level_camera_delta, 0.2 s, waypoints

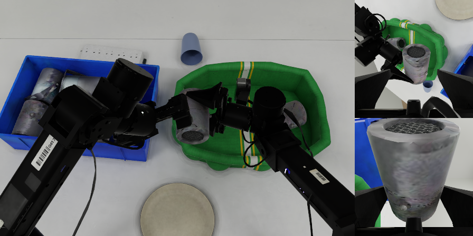R 28 658 419, -93 8 35, -6 -100 7, 76. L -17 577 318, 55 77 32, -82 58 0, 87. Camera 862, -1 86 50, 100 1 0

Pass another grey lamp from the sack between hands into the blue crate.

R494482490504498503459 L501503502500498504501
